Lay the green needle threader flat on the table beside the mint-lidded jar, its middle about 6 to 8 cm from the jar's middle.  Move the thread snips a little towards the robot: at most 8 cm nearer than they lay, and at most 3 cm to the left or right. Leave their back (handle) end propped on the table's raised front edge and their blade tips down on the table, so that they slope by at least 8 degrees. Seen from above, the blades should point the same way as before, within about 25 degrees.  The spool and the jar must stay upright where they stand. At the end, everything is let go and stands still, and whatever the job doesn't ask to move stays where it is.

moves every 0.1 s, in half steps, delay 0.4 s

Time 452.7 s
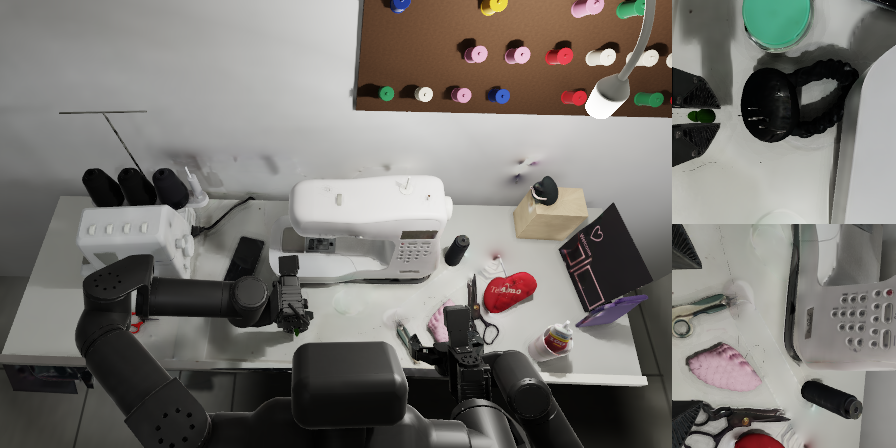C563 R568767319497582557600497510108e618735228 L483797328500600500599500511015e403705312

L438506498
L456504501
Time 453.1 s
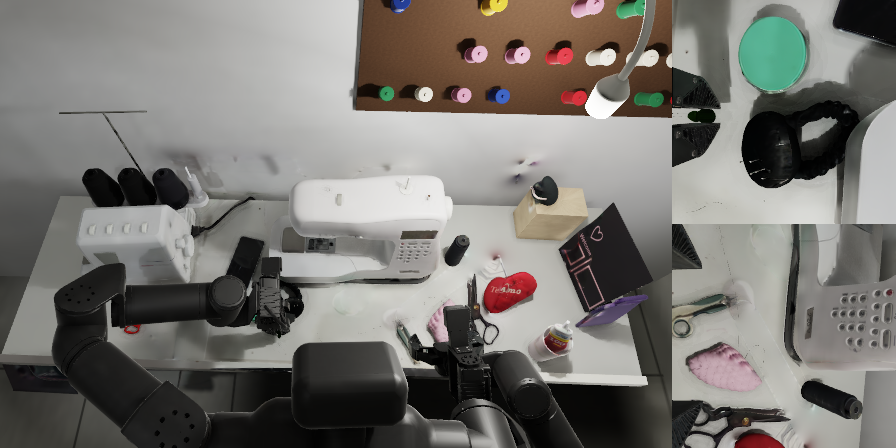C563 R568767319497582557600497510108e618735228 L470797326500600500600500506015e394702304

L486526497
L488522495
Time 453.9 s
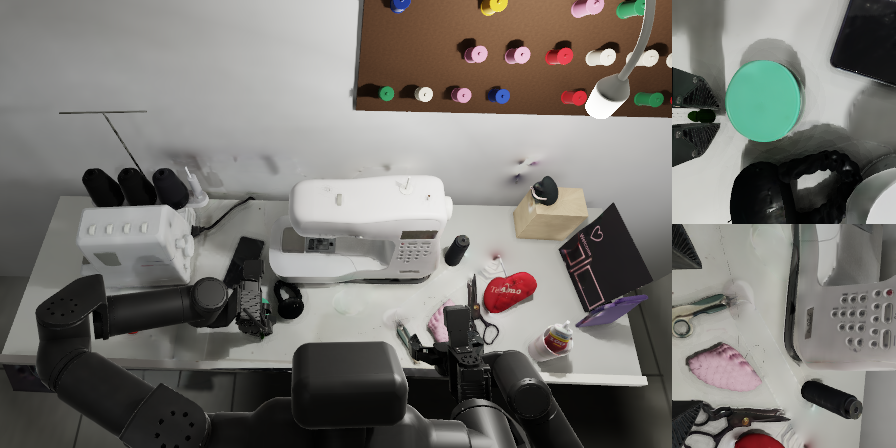C563 R568767319497582557600497510108e618735228 L460803327500600500600500505015e390701298

L500510498
L500506496
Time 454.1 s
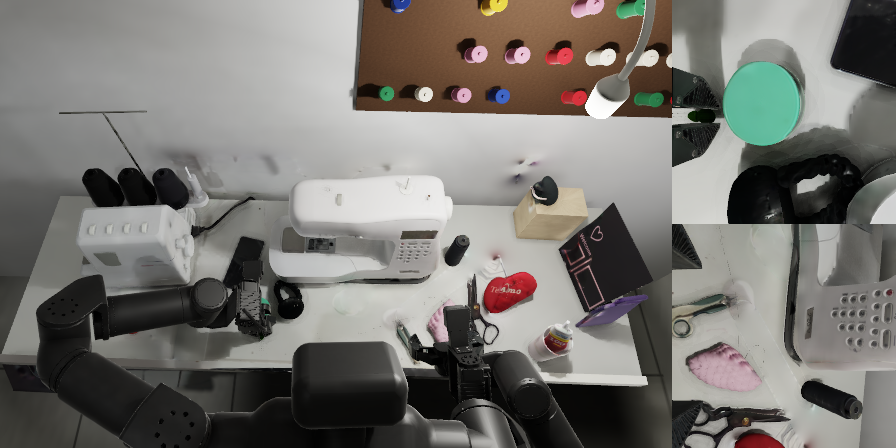C563 R568767319497582557600497510108e618735228 L460804327500600500600500506015e390701298

L500504496
L500504498
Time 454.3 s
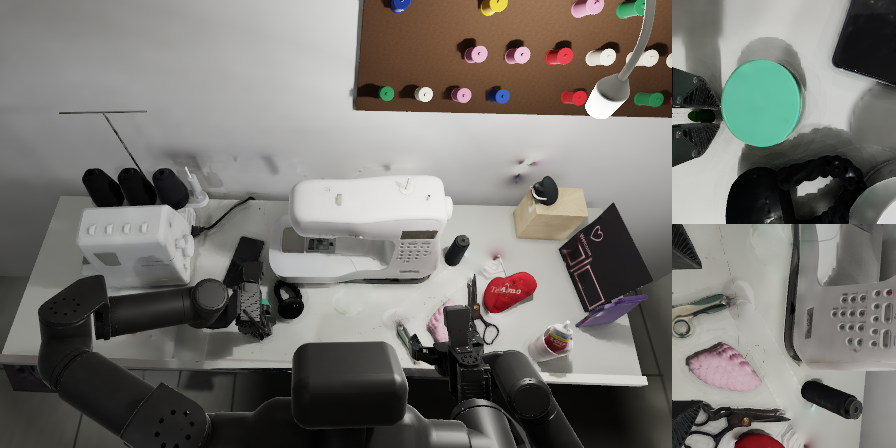C563 R568767319497582557600497510108e618735228 L460805327500600500600500506015e390702298

L500504498
L500504496
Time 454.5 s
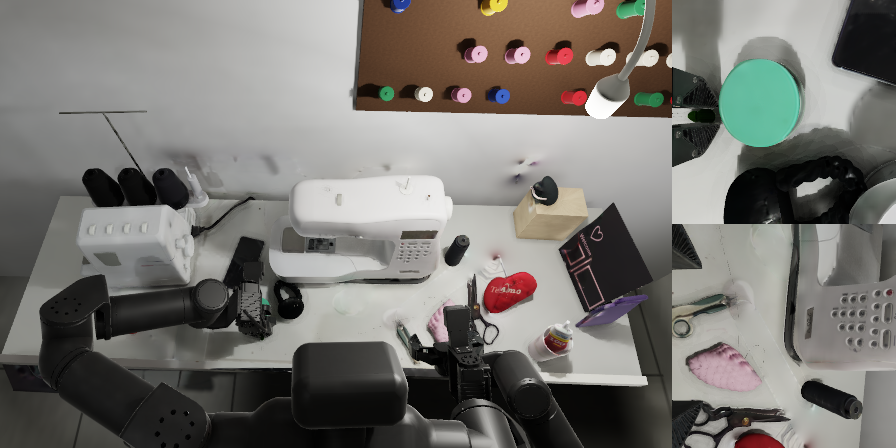C563 R568767319497582557600497510108e618735228 L460805327500600500600500506015e390702298

hold
hold
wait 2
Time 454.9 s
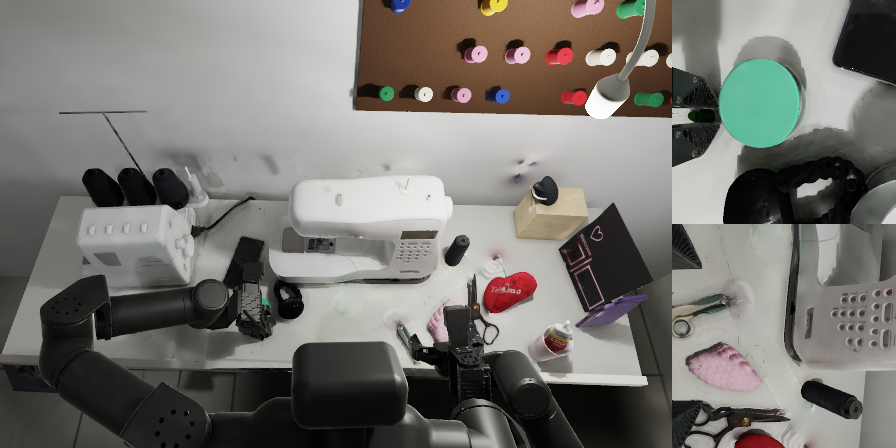C563 R568767319497582557600497510108e618735228 L460806327500600500600500506015e390702298

L500500500500500500514
L500500500500500500511
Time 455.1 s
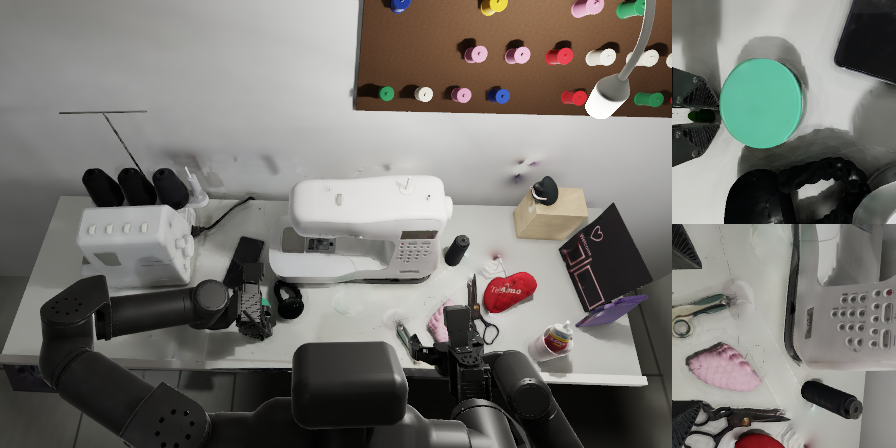C563 R568767319497582557600497510108e618735228 L460806326500600500600500506015e390702298

L500500500500500500509
hold
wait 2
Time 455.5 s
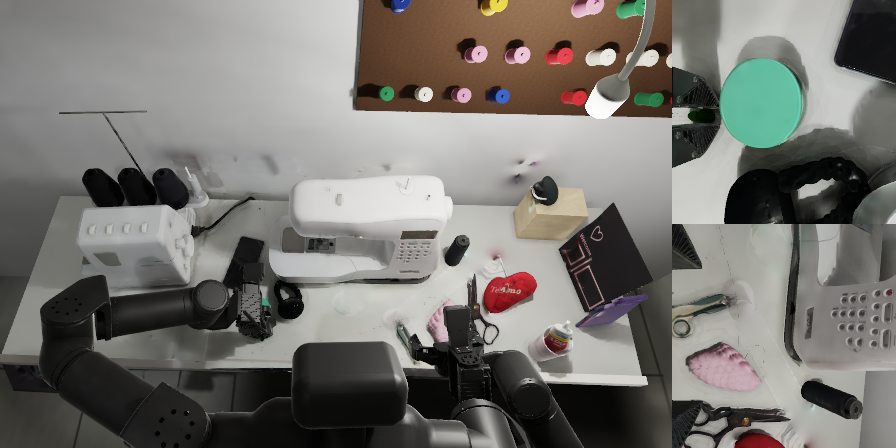C563 R568767319497582557600497510108e618735228 L460806326500600500600500506019e390702298

hold
L500476500
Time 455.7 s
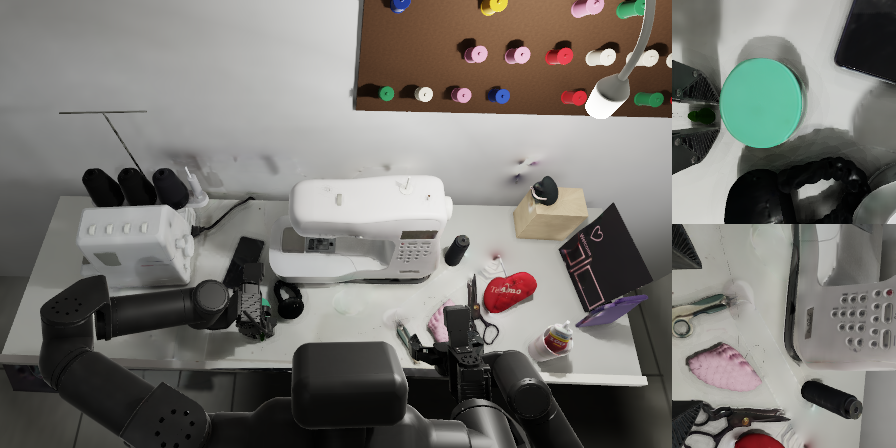C563 R568767319497582557600497510108e618735228 L460806326500600500600500506024e390702298

L500454500
L502426500
L502410496
L501408486
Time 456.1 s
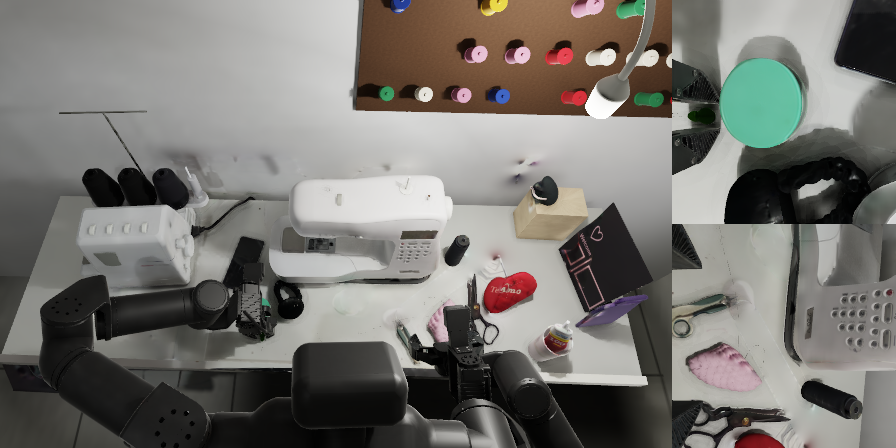C563 R568767319497582557600497510108e618735228 L460806326500600499600500506025e390702298

L501414480
L501450488
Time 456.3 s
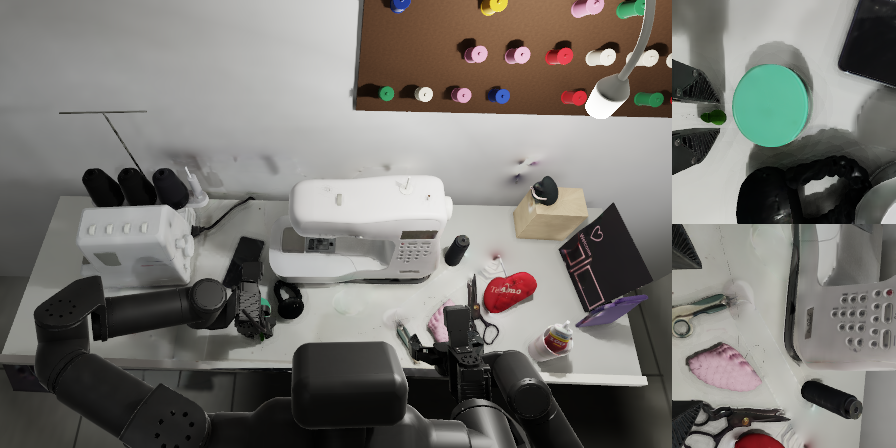C563 R568767319497582557600497510108e618735228 L459801325500600499600500506025e389700297

L502480504
L500496506
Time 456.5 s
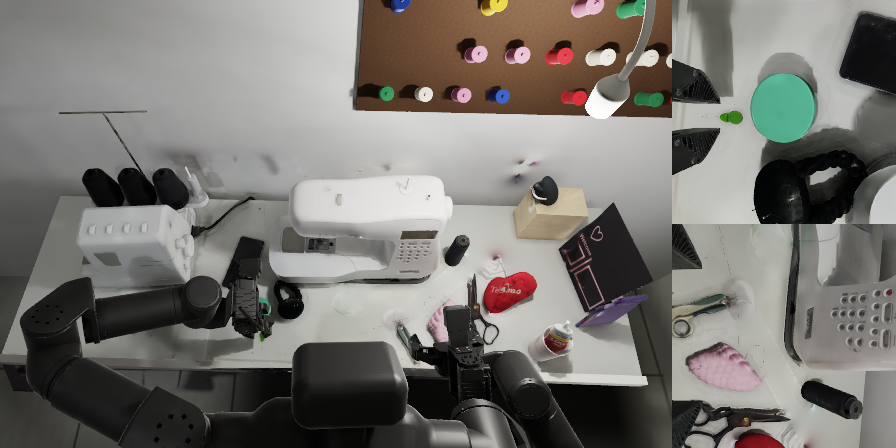C563 R568767319497582557600497510108e618735228 L459792323500600498600500506025e387698294

L500496504
L498496504
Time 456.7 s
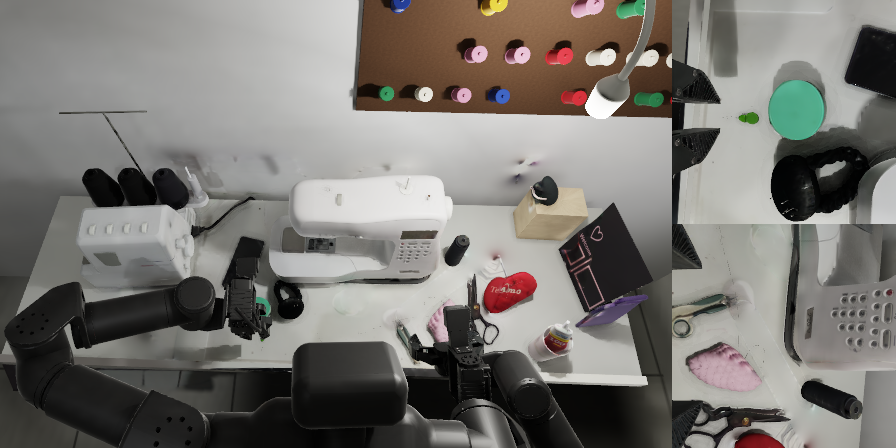C563 R568767319497582557600497510108e618735228 L459785321500600499600500506025e385696291

L498496504
L500498504
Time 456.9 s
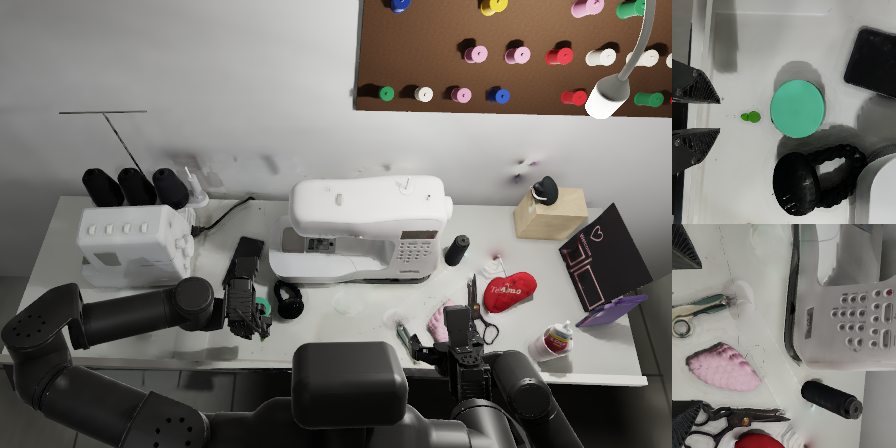C563 R568767319497582557600497510108e618735228 L460784321500600499600500505025e384695291

hold
hold
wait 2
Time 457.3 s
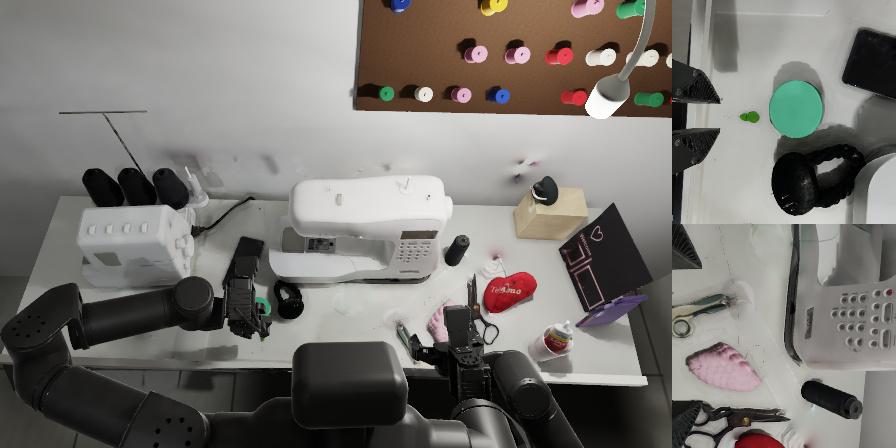C563 R568767319497582557600497510108e618735228 L459784321500600500600500506025e384695290

R494510502494496498481
R490522505490492497481
R488528507488488497484
R488524505490490499492e547452545
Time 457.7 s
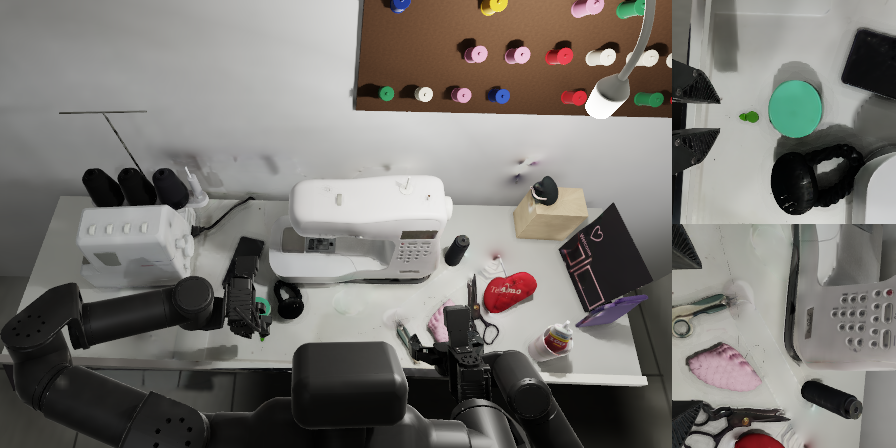C563 R568767319497582557600497510108e618735229 L459784321500600500600500506025e384695291

R490524507490490497478e549442551
R492528501488488495479
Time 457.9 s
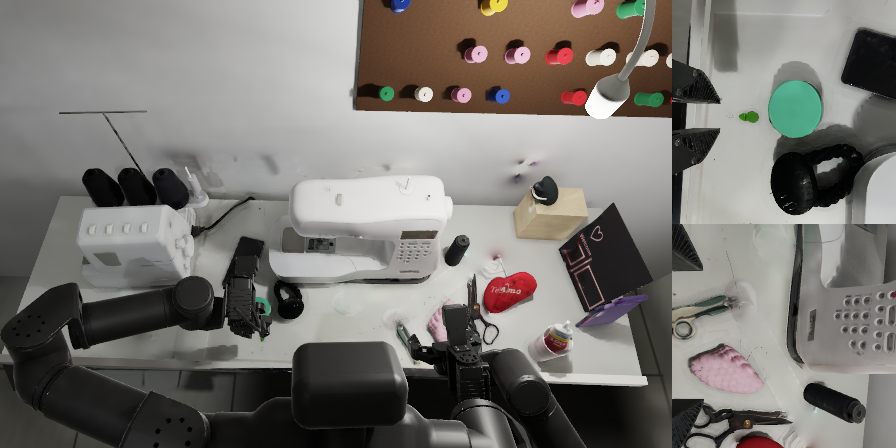C563 R567769319496583555599497511101e620735231 L459784321500600500600500506025e385695291

R490528505486488497483
R488526507488488497494e524464563
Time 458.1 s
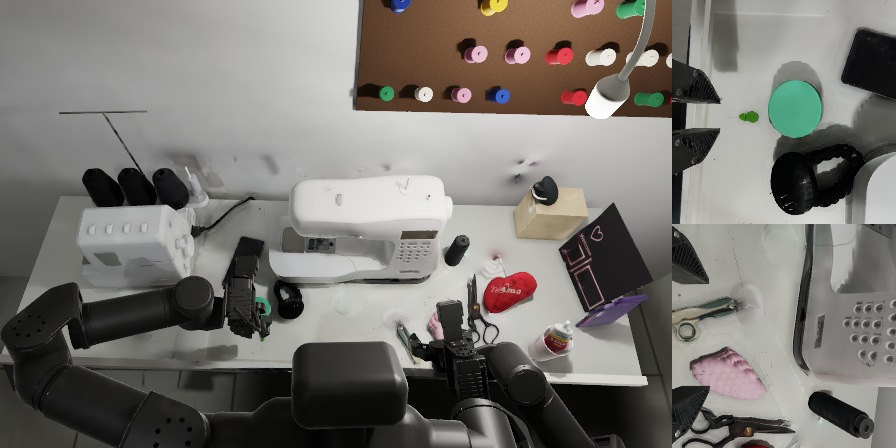C563 R566771320494585552599497515089e623732236 L460784321500600500600500505025e385695291

R495516508494494496500e521464545
R496516504494494496481
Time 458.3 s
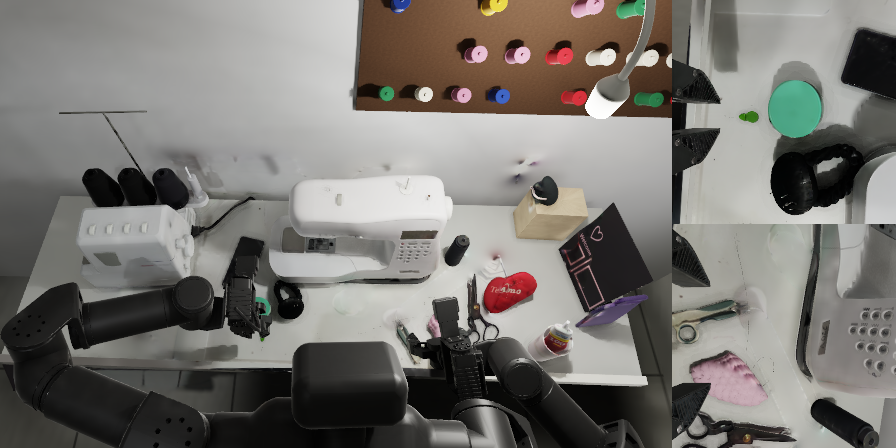C563 R565774320494587548598497519080e628727241 L460784321500600500600500505025e385695291

R490522505490490497481
R490526507488488497485e499496552
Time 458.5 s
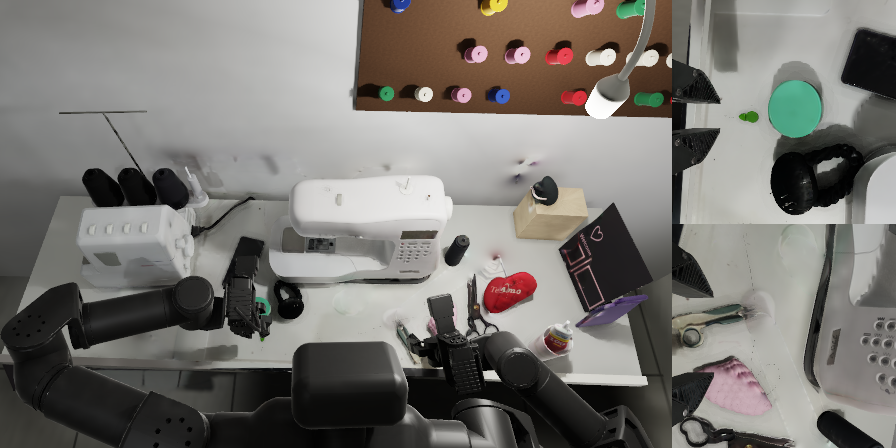C563 R563777320492590543597497523069e630724246 L460784321500600500600500505025e385695291

R491522511490490497494e497498550
R495516508494494496500
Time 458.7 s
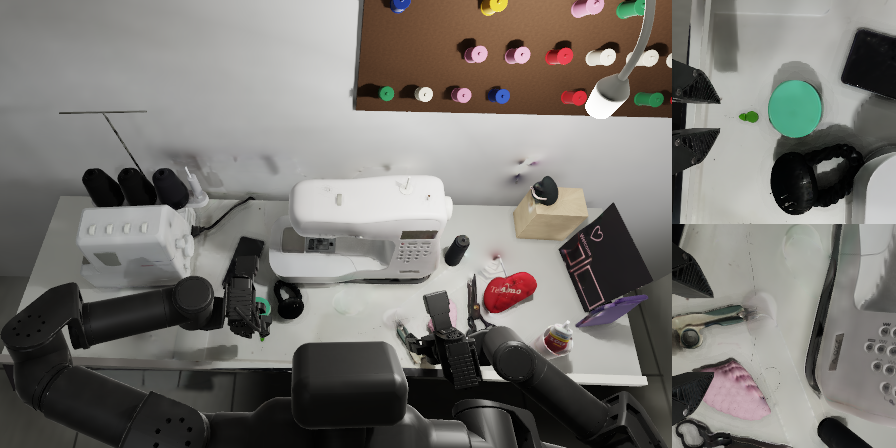C563 R563778321492591541597497525067e632722250 L460784321500600500600500506025e385695291

R492514507494494498500
R490516505492492499500e494502530
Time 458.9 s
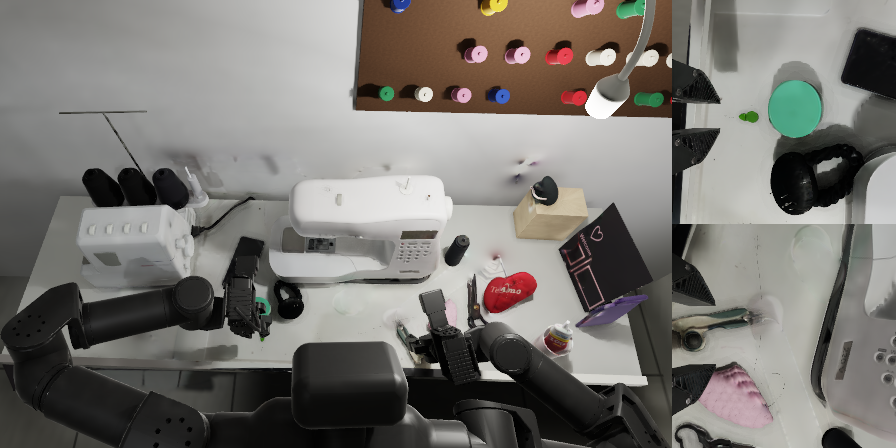C563 R562780320492592538596497528055e631722253 L460784321500600500600500506025e385695291

R492516507492494499500e496496534
R494514506494494498500
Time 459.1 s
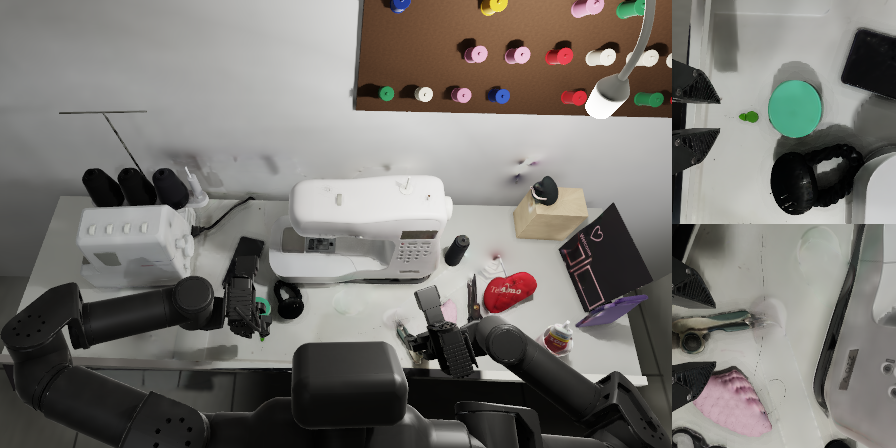C563 R561783321492594534595497531051e631721258 L460784321500600500600500506025e385695291

R496514504494494498500
R492514505494494498500
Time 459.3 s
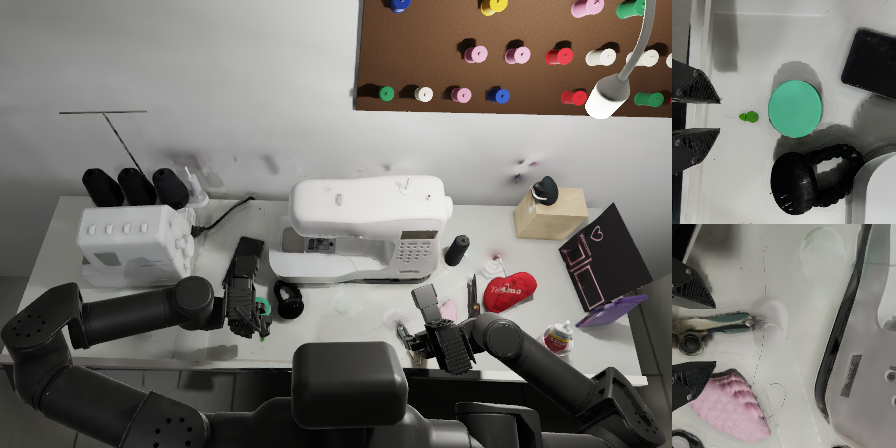C563 R560785321492595531594497534050e630722261 L460784321500600500600500506025e385695291

R492512505494496498500e498494526
R494508504e502484524
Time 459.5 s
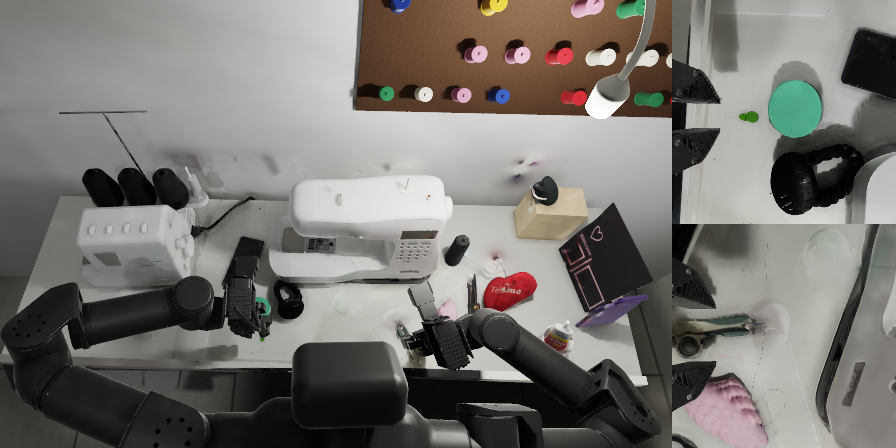C563 R559786322491596528593498536050e630722264 L460784321500600500600500506025e385695291

R500506504498496498500
R500508504496496498500
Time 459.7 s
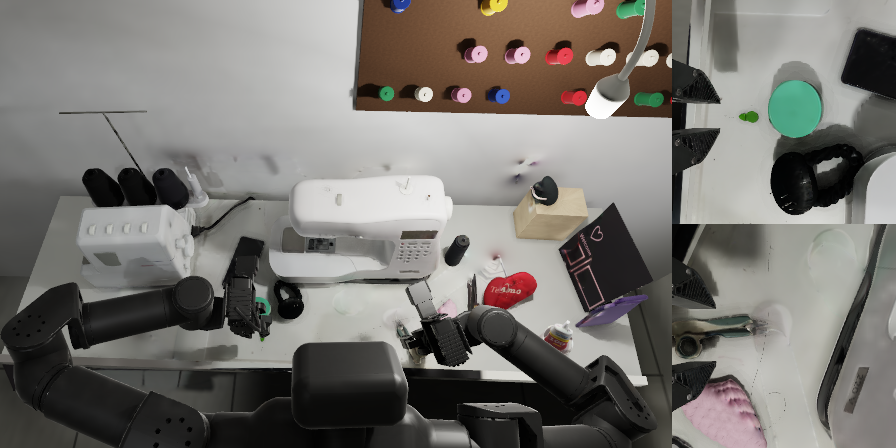C563 R559788322492596526592498538050e629723266 L460784321500600500600500506025e385695291

R496508502
R496506504498498498500
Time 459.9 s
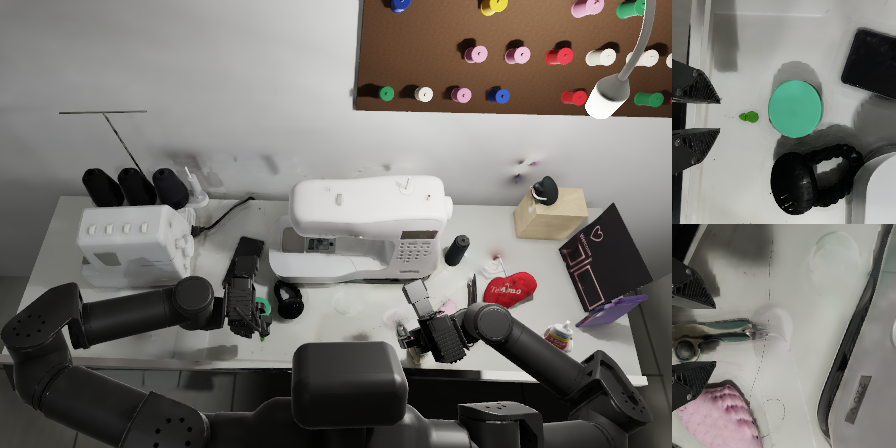C563 R558789322491597523592499540050e628723268 L460784321500600500600500506025e385695291

R496506502498496498500e501488518
R494506502e503482518
